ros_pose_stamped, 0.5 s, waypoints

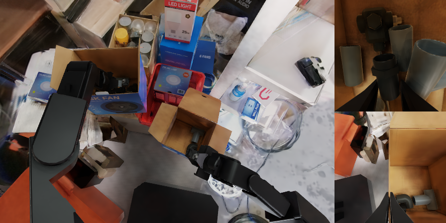R 387 18 305, 18 66 -73, 97 -26 1, 2. L 606 362 256, 13 -19 -97, -98 -16 -10, 31. Camera 349 86 976, 27 5 -96, 17 -99 0
right_pose: {position: {x: 0.3874, y: 0.0177, z: 0.3054}, orientation: {x: -0.737, y: -0.566, z: -0.296, w: 0.222}}
right_gripper: {position: 0.0018}
left_pose: {position: {x: 0.6058, y: 0.3621, z: 0.2559}, orientation: {x: 0.754, y: -0.647, z: 0.112, w: 0.029}}
left_gripper: {position: 0.0308}

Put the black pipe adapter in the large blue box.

right_gripper: {position: 0.0000}
left_pose: {position: {x: 0.6056, y: 0.3623, z: 0.2558}, orientation: {x: 0.753, y: -0.647, z: 0.112, w: 0.029}}
left_gripper: {position: 0.0460}
